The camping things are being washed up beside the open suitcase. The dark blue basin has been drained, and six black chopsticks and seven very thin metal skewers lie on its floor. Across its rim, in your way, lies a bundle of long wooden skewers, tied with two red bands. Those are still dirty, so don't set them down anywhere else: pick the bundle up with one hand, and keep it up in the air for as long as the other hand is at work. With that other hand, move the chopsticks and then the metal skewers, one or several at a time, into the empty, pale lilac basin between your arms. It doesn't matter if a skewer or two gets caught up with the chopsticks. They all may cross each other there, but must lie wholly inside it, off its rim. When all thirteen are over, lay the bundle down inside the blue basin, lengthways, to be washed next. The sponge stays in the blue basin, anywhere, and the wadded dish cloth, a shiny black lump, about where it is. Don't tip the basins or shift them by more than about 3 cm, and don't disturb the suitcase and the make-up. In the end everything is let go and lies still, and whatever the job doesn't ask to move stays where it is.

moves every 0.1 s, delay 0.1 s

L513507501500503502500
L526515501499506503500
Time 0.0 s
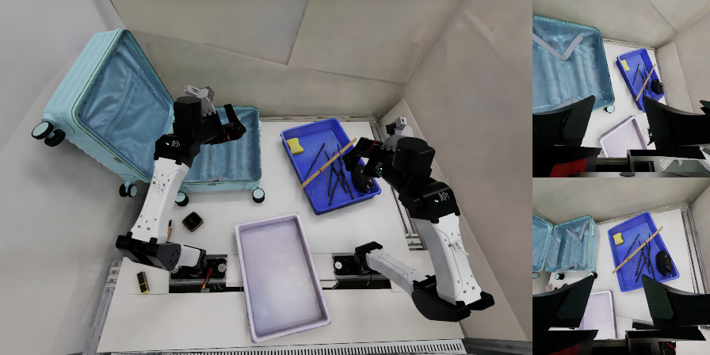C559 R570646356482541589595529506095 L472645383541544580588456480096

L544525503499510505500
L556533506499512507500
L560535509501513508500
L561532511504513508500
L560529512506513508500
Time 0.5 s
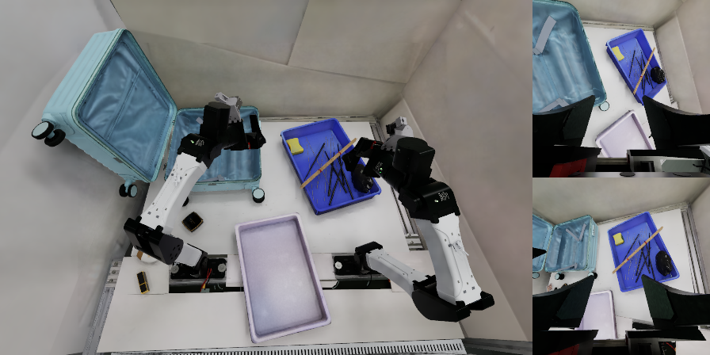C559 R570646356482541589595529506095 L490657382549553569586460469096

L560526513507513507500
L561527513507513507500
L562526512507513507500
L562523512508513506495
L563518513510513504495
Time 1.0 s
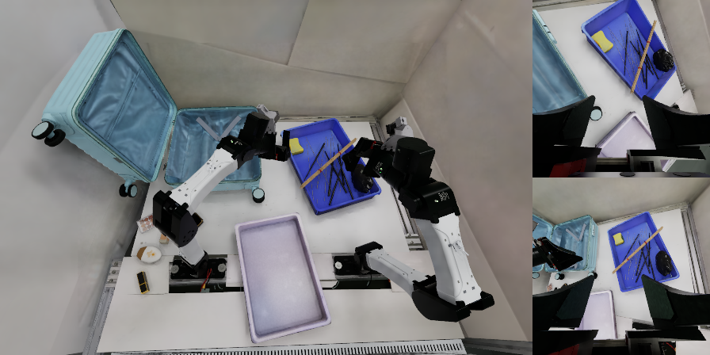C559 R570646356482541589595529506095 L514675383554561558583469454095

L561518513511513503490
L560520513510513503493
L559525513510513503485
L558527512509512502489
L556530511509512502481
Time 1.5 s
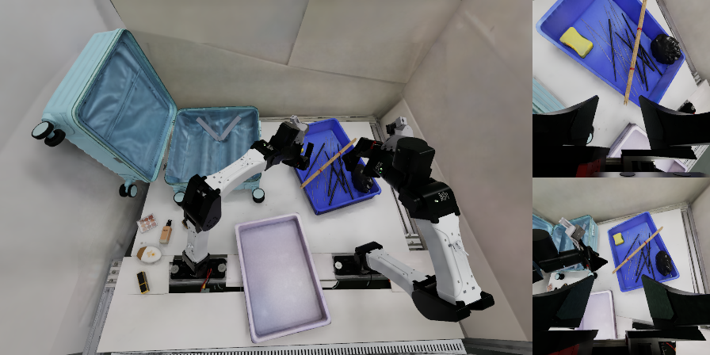C559 R570646356482541589595529506095 L535691384558565550577477440078

L556531510509512502488
L549524510510511501485
L543518509509509500492
L528503508508506498494
L519489509508503496500
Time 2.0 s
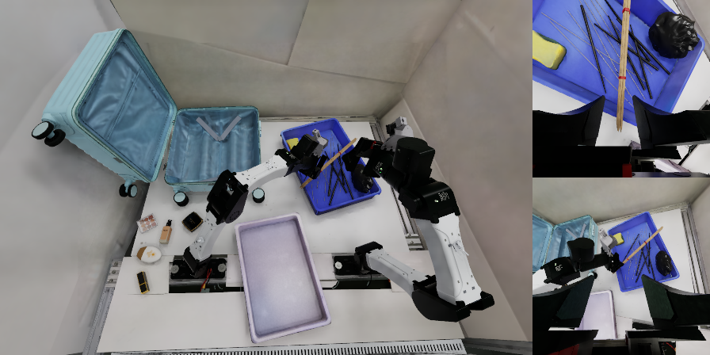C559 R570646356482541589595529506095 L552710385559568543570483430056

L512482509508502496500
L511480509507502496500
L510481507507502496500
L509483506506501496500
L507489504504501497500
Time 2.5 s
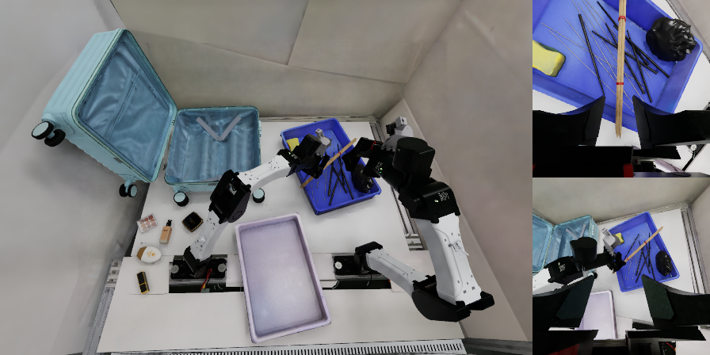C559 R570646356482541589595529506095 L554709387561566544568485428055

L505493502503501498500
L504494501
L503497500
hold
hold
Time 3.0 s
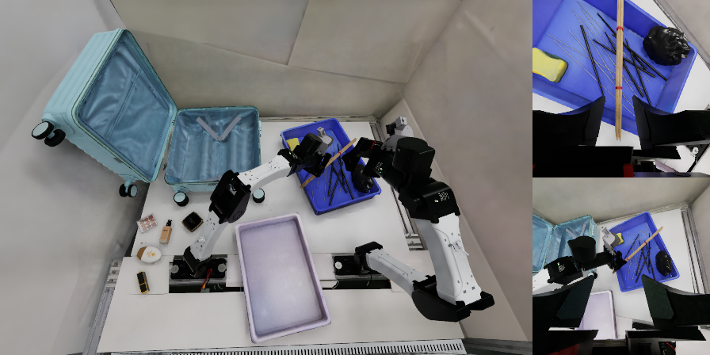C559 R570646356482541589595529506095 L556707387563563546567486427055

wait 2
L507509506
L515518513500499500500
L522526517499499501492
L523536517498499502492
L518536512497499503489
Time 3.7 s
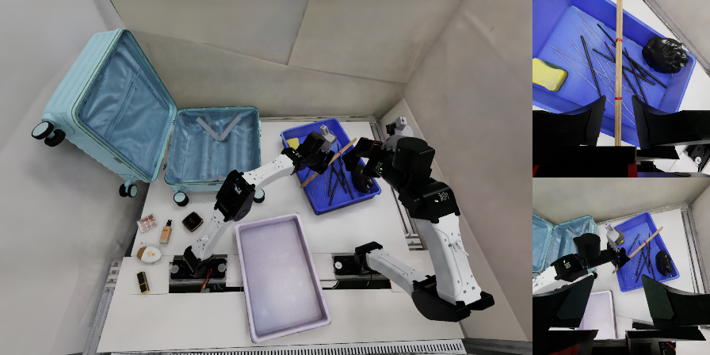C559 R570646356482541589595529506095 L561708392564560548567486427050

L512532507496499503494
L506522503496499503494
L503516502497499503500
L499513499496499503460
L497513497496499504460
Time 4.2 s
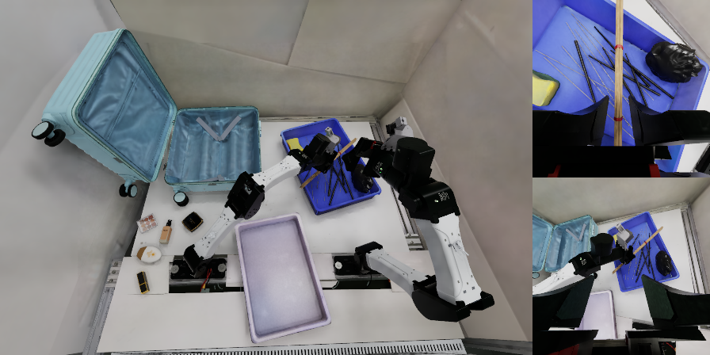C559 R570646356482541589595529506095 L567715397565559548567487427033

L495515495495499504475
L494516495495499504486
L494516495496499504486
L494516495496499504486
L491501493496499504490
L489487490496499504490
L480467487496498504490
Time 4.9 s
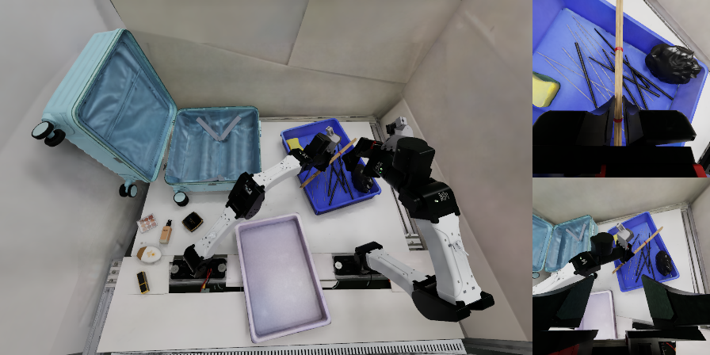C559 R570646356482541589595529506095 L568714397564560548567487427015

L472447484497497503490
L457435483498493501490
L445425484500490499490
L436425488502486497490
L435428492504485496490
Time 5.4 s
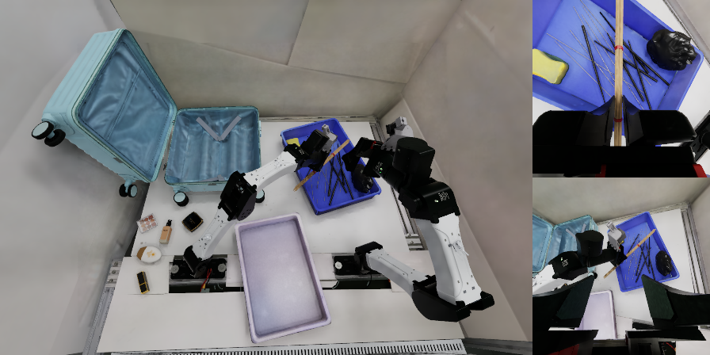C559 R570646356482541589595529506095 L557705389557567547571488431015

R499510509495500498500 L430438498504483496490
R498520518491500496500 L427449500503482497490
R496535531484501494493 L425456498502481498490
R496544540480501492493 L426457496503482498490
R497546543478502492490 L425458494503483498490
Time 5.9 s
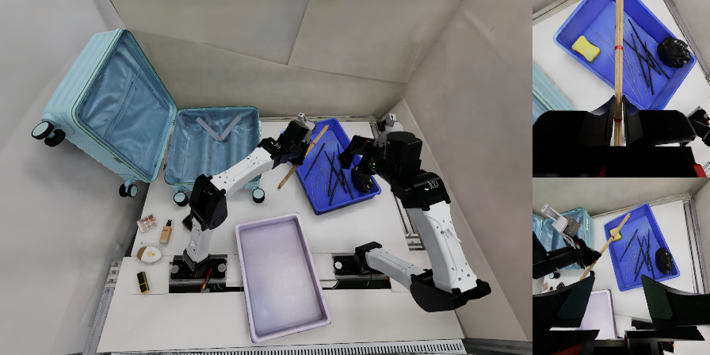C559 R569651360483548586596527503093 L536687387550565557581488442015

R497541542479502493495 L424459494503483498490
R498537540480503494492 L423462495502483499490
R498532538482503494495 L422467494502483499490
R499533538481504495492 L422472492501484500490
R499538538479505495500 L421476490501485500490
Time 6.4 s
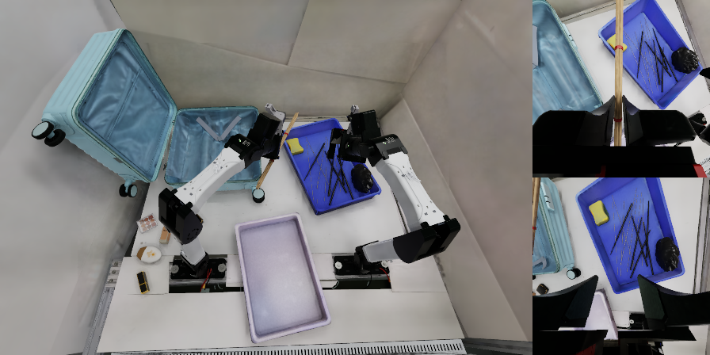C559 R566675379492577563599515494079 L507672384537563568591489460015

R501539537478506495493 L422477490501485500490
R501540536477507495500 L423478490501486500490
R502539534477508496493 L434481490500488501490
R503538531476509496495 L445485490500491501490
R504533522478509497494 L467493491499496501490
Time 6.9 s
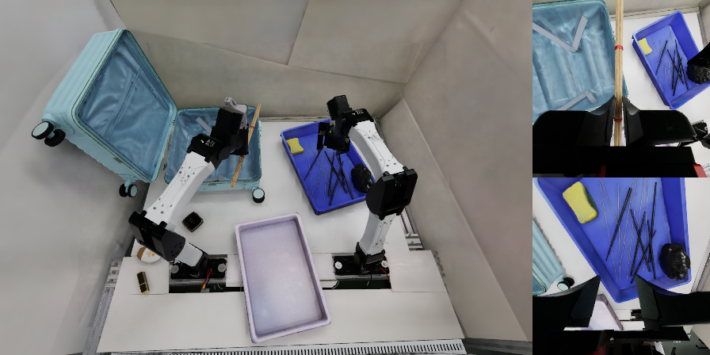C559 R563692398500592539599506487069 L479663383523562575597489479015

R505527514480509497500 L483496492
R506515498485507498500 L493497494
R507503490490505499500 L496496495
R508497484493504499500 L496494496
R506493489496504500500 L496494497
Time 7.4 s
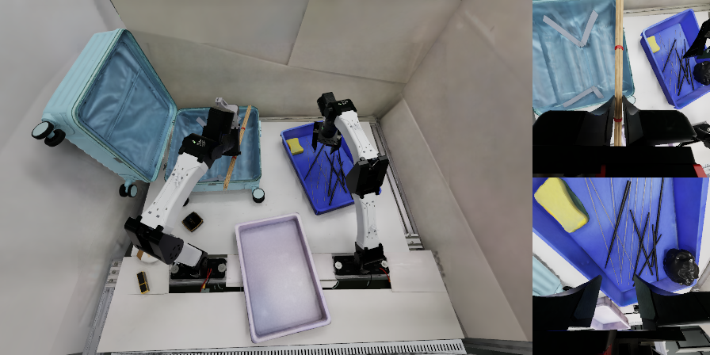C559 R562703405505597523598499481064 L474663381520565574598491482015

R506492494498504500500 L496494497
R505492495499503501500 L497496498
R504495497
R503499497 L500502501
R501499497 L501503502
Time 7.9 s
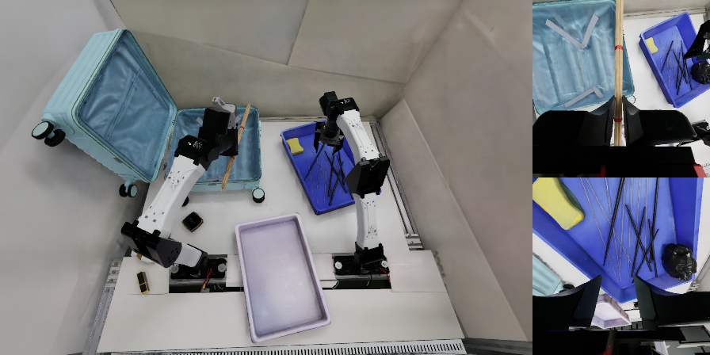C559 R564701404505598521598499479064 L473661380521563575598490481015

R499499498 L501502502
L501501502
L501501502
L501501502
L501501502
L501500502
L501500502
R496513506500505500489 L501500502
R493526512500510500489 L501500502
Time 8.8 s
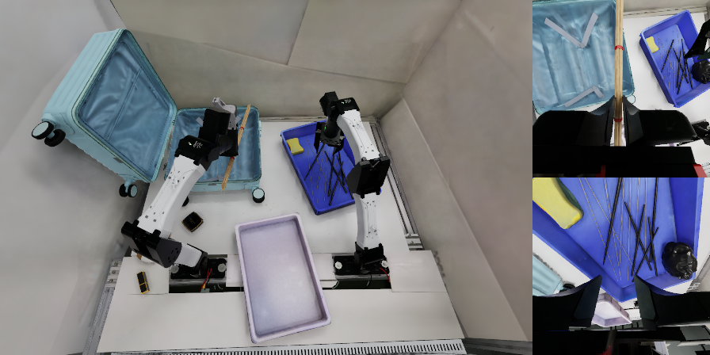C559 R564701403505598520598499478063 L473662380521563575598490481015

R489538518500515500476 L501500502
R488547523500517499483 L501500502
R488554525499517499489
R489559522498516498490
R489555520499514498491
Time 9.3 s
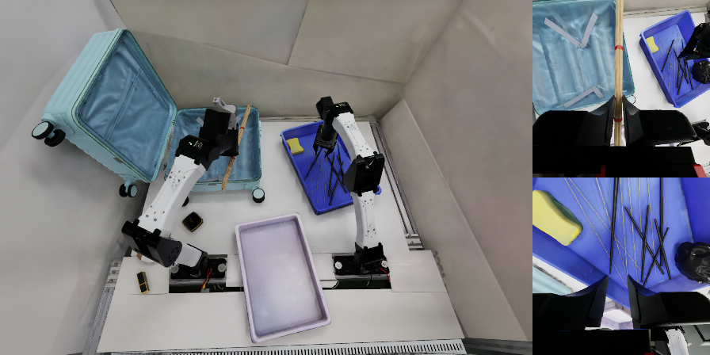C559 R561712408506598517592501462036 L473662380521563574598490481015

R491544517501511498493
R495540512501508497500
R497538508501505497500
R499537507500504497500
R498529507501502497500
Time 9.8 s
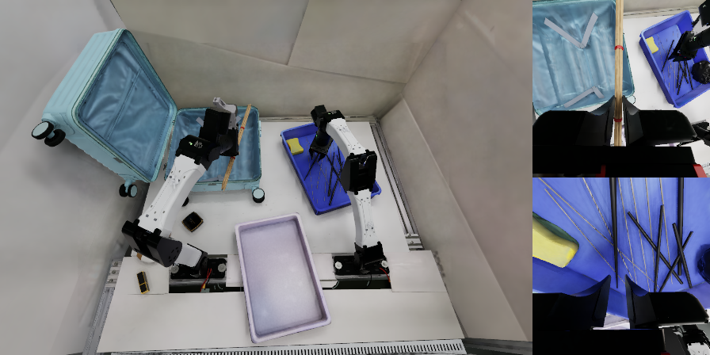C559 R560725411508599515587500451028 L473662381521563575598490481015

R499524508502501497500
R500525505501500497500
R501525502500500496500
R501522502500500497500
R500517504501500497500
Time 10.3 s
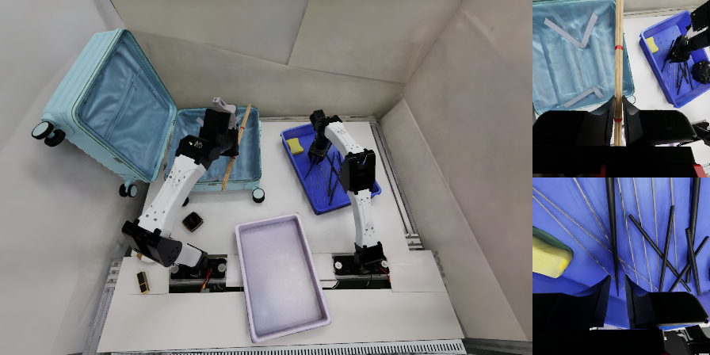C559 R559731411508599515587501450028 L473662381521563575598490481015

R500516504501500497500
R501517503501500497500
R501515502500500497500
R501512501500500497500
R501508502501500497471
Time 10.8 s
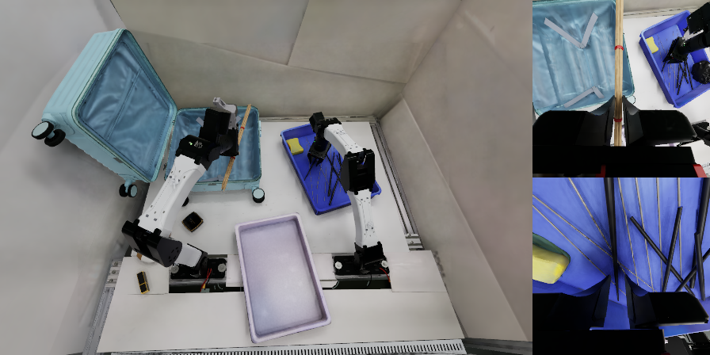C559 R559734412508598516587501450028 L473662381521563575598490481015

R501508502501500497471
R501508502500500497483
R501507501500500497494
R501507502500500497494
R501507502500500497494
R501507502500500497494
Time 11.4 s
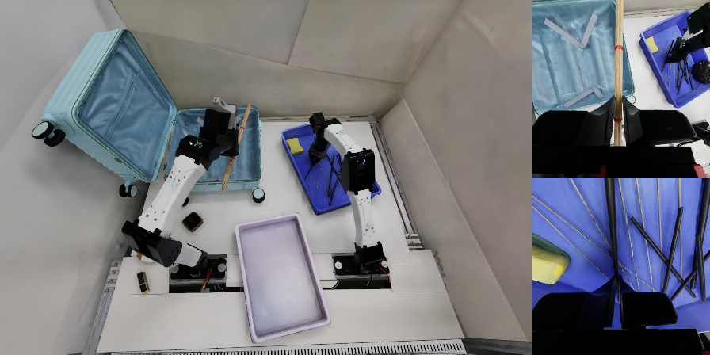C559 R559734412508598516587501450006 L473662381521563575598490481015

R501507502
R501507502
R501507501
R501506501
R501506501
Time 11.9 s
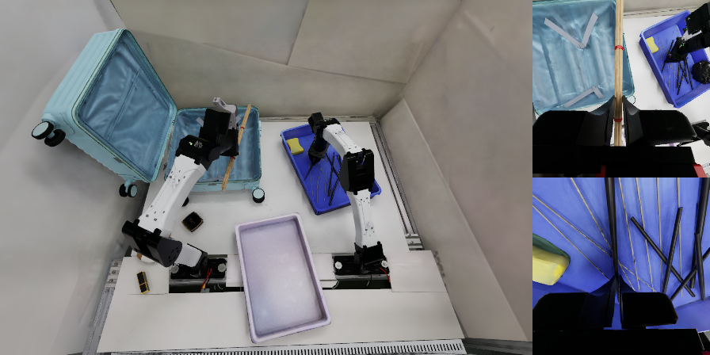C559 R559734412510598516587499450006 L473662381521563575598490481015

R501506501
R501506501
R501506501
R501506501
R501506501
R501506501
R501506501
R502495498500499500494
R504467490500496500494
R507433478500493500494
R510400463500490500494
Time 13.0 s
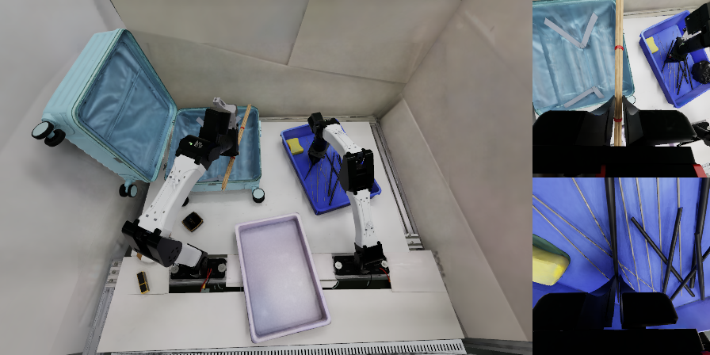C559 R559734411511598516587498450006 L473662381521563575598490481015

R508403466501490501494
R508390461504489502494
R507409462503490503494
R506437466499492502494
R503458474498494502494
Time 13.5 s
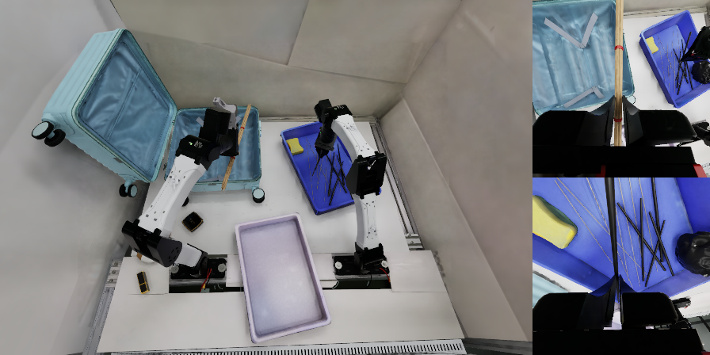C559 R562710405511598519590498456006 L473662381521563575598490481015

R501472481498495502494
R500476484499496503494
R499477486500496503494
R499477488501496503494
R499478489501497503494
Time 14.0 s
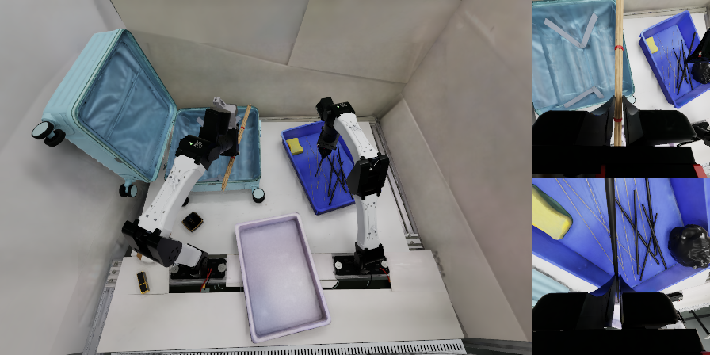C559 R563705401512598516591496459006 L473662381521563575598490481015

R498479492502498504494
R497485495502499504494
R497494499
R498502501
R499506502
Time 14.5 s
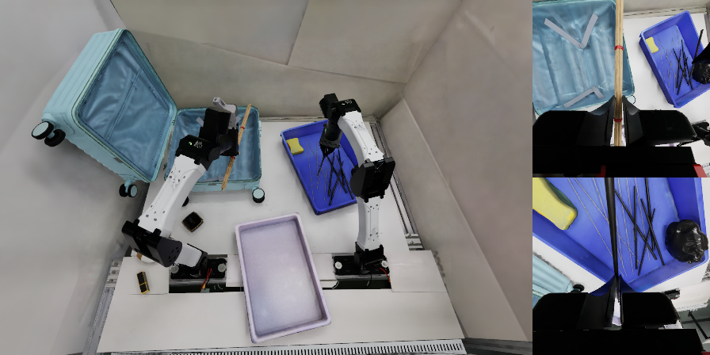C559 R563698398508598519592499461006 L473662381521563575598490481015

R500506502
R500506501
R501506501
R500506501
R500506501
R500505501
R501505501
R501505501
R500505500
R500503500
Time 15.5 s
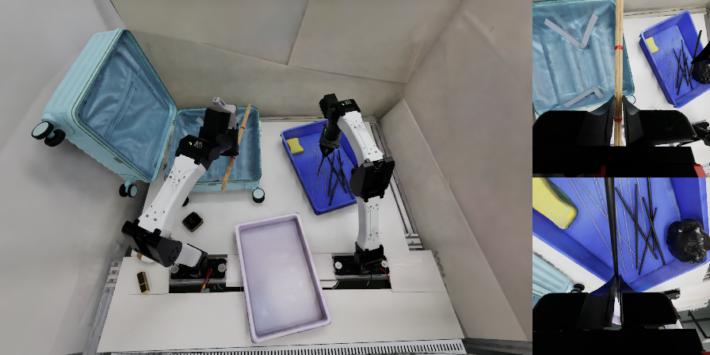C559 R562699398508598518592500462006 L473662381521563575598490481015

hold
hold
R492501487500496499494
R483502474500492499494
R472498457501487499494
R460483450506483501494
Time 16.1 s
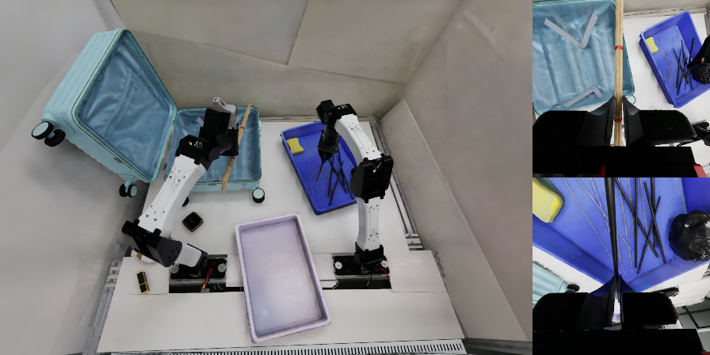C559 R561705392509599510593495464006 L473662381521563575598490481015

R455474449510481503494
R455476449510480504494
R458484448508481503494
R459490447505482502494
R460492445504482502494
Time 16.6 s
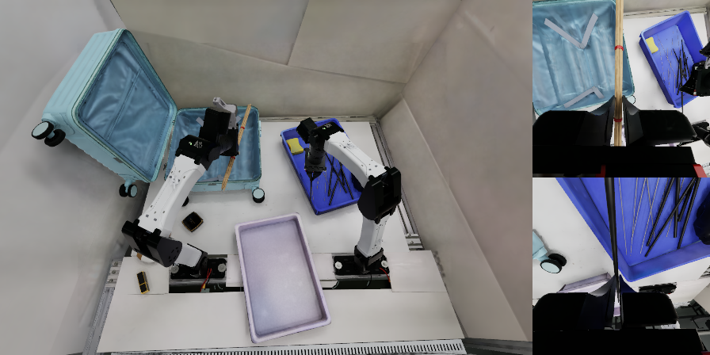C559 R544702369505599515599497489006 L473662381521563575598490481015

R461492444505482502494
R464491442505483503494
R467491441505483503494
R471492440504483503494
R474495438504483503494
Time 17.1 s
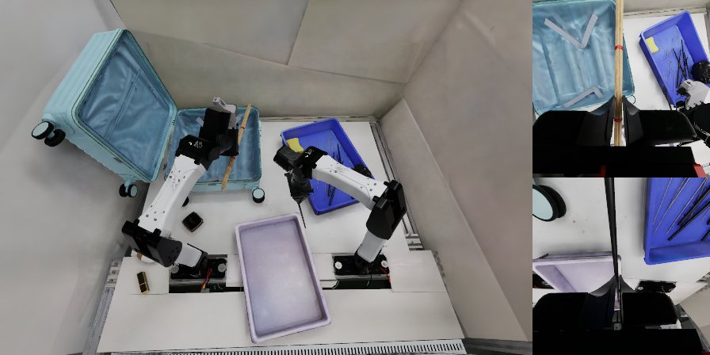C559 R529702344500599516598497519006 L473662381521563575598490481015

R479497436504482503494
R483498435504481503494
R488499435503481503494
R491500435503480504494
R493510438503482504494
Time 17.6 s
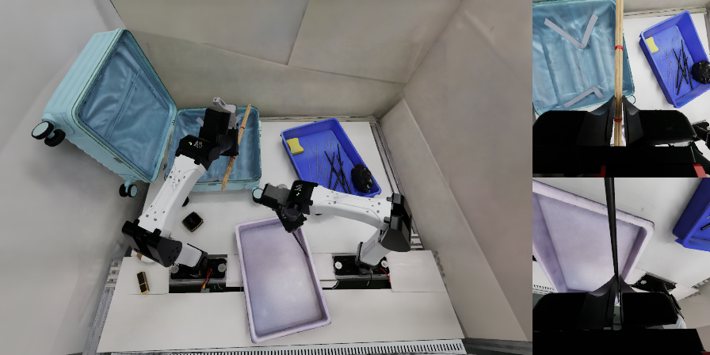C559 R521704316495599515587497549006 L473662381521563575598490481015

R493518440503483504494
R493533455503489504494
R492544467502493505494
R491548483502499505494
R489547493502502506494
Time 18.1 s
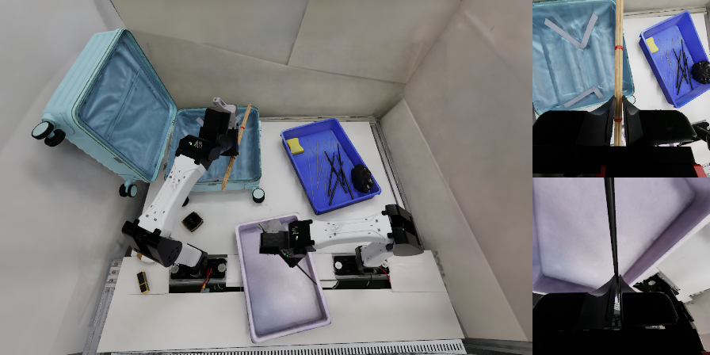C559 R522717294493599513573496569006 L473662381521563575598490481015

R485540497502503507494
R486534497503502507494
R486522498503502506494
R487514499502502506494
R490507501502502505520
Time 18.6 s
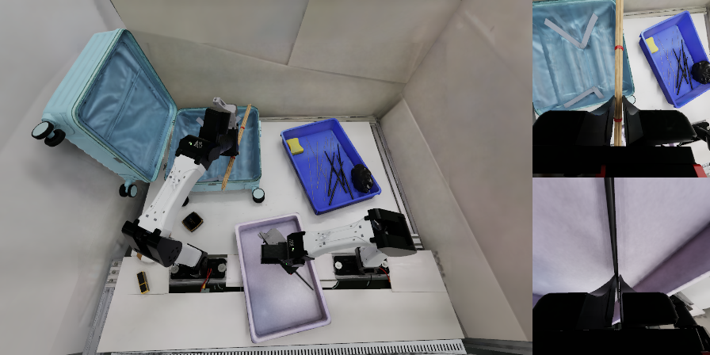C559 R521731292491599513573497568006 L473662381521563575598490481015

R494503502502502503520
R497501502502502502518
R498500502502502501500
R499500502502502501500
R499500502502502501500
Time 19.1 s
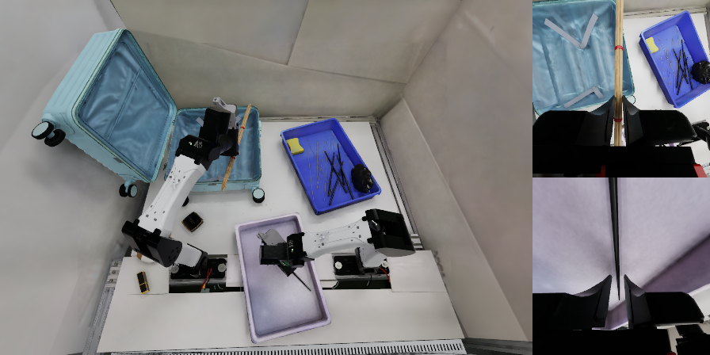C559 R520733292488598513573500568025 L473662381521563575598490481015

hold
R500486502
R501471503
R503450508
R502430512500501502500
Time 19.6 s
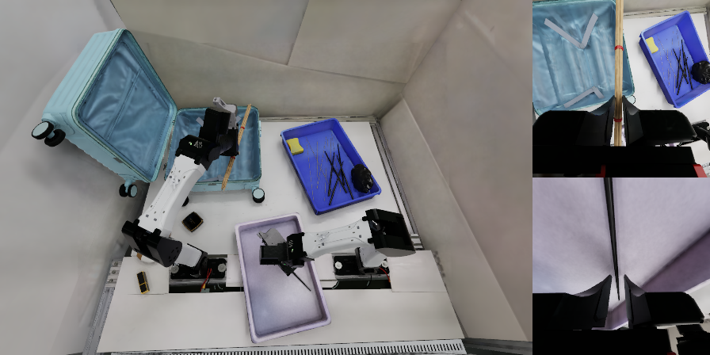C559 R520731292489598515574498567025 L473662381521563575598490481015

R513427526500503502500
R528436538500506500500
R546458549500507496507
R554473552499507495507
R553482552499505496509
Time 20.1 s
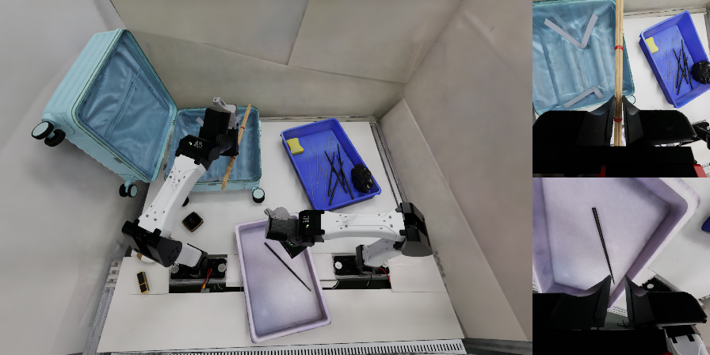C559 R524710305486597518581501558029 L473662381521563575598490481015

R554488551498504497505
R553492547497503498507
R551493546496502498500
R548492545496502499507
R546492546497501500500
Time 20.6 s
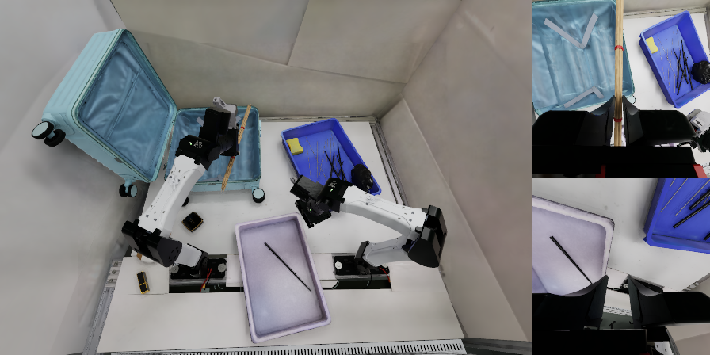C559 R542706326492598520590498544039 L473662381521563575598490481015

R544491546497501502507
R541489549498500503500
R538487552499500503506
R537486554500500503500
R537487554500501504506
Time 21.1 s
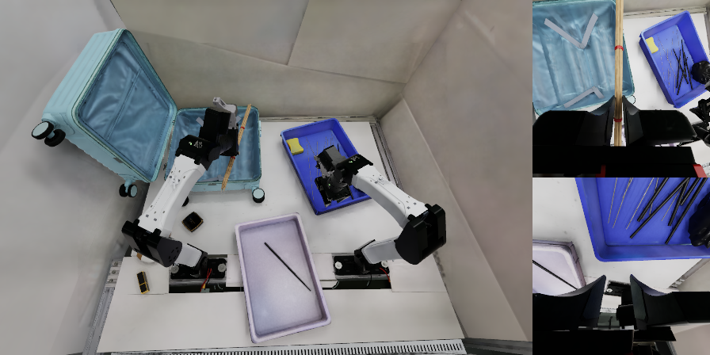C559 R564705348498598518595496530049 L473662381521563575598490481015

R538487554500502504500
R539487554500502504507
R539487554501503504505
R538487553501503504507
R538487552501503504500
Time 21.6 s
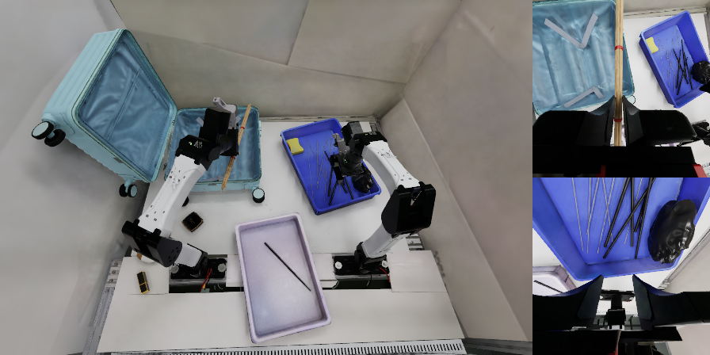C559 R581703370500598518598497518059 L473662381521563575598490481015

R532488544501502504505
R527489536500502504500
R515490519500499504500
R505491508500498504500
R499492499500497504500
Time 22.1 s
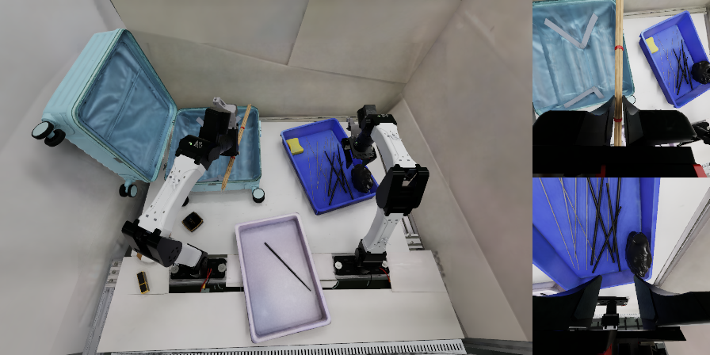C559 R593702386502598519599496510064 L473662381521563575598490481015

R498491499501497504500
R498491501501497504500
R498491501502497504500
R499492502502497503500
R500495501501498502500
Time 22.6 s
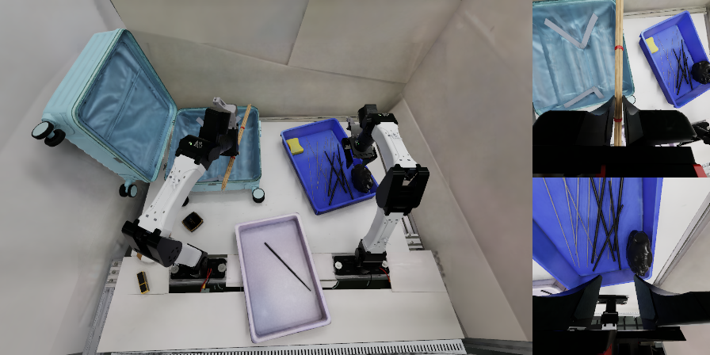C559 R592701386500598518599498511064 L473662381521563575598490481015

R500496501
R500497501
hold
hold
hold
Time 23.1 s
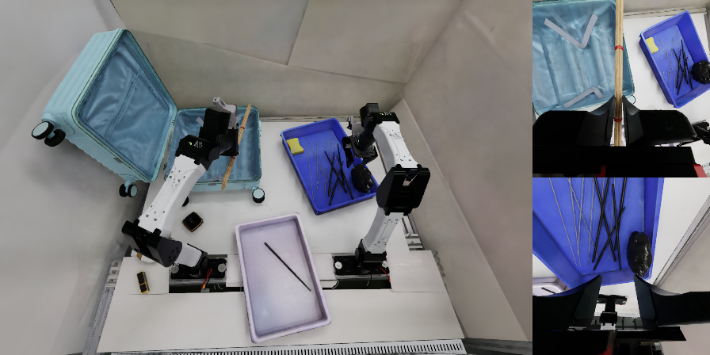C559 R592700386498598518599500513064 L473662381521563575598490481015

R499513501499500497460
R498527502498499494460
R496541504498498490467
R495552504497497488494
R494548507498497488500
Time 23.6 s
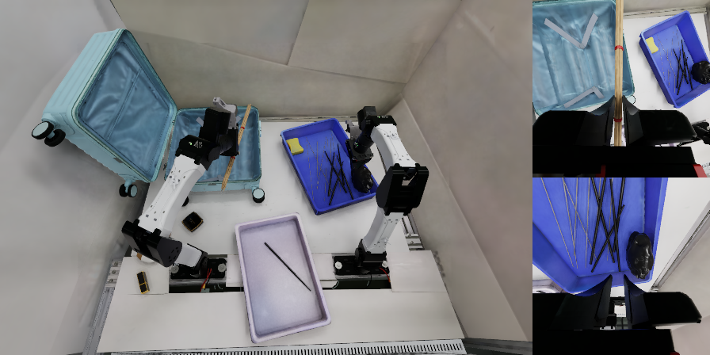C559 R592705385500599517599497514022 L473662381521563575598490481015

R497548510499498489500
R501545511500499490500
R502539508500500492500
R502535507500500493500
R501531506501500495500
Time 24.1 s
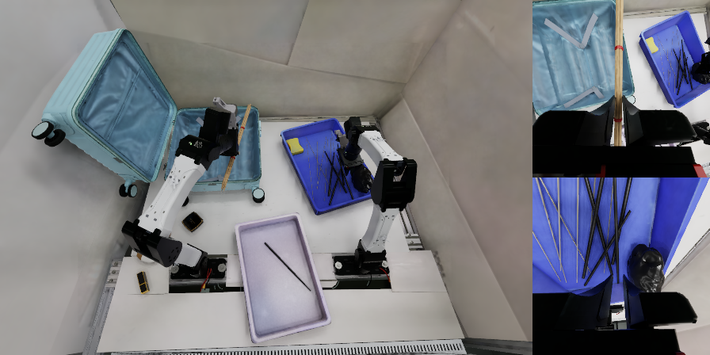C559 R591720387508599514598489518020 L473662381521563575598490481015

R501529504501500495500
R500525502500500496500
R501523501499500496500
R500521501499500496500
R501521499499500496500
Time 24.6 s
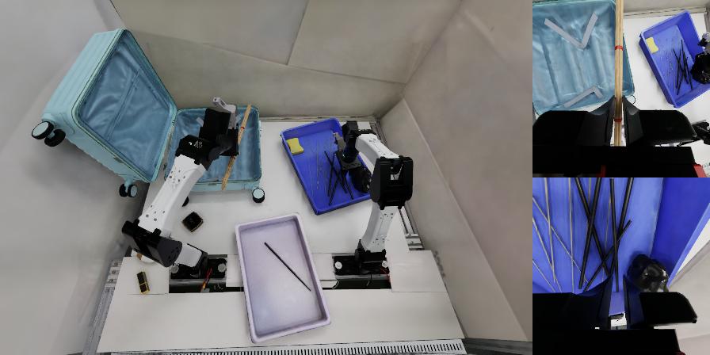C559 R591726390510598516598488518020 L473662381521563575598490481015

R501522498498500497500
R501519497498500497500
R501519498498500497500
R501518497498500497500
R501517496498500497500
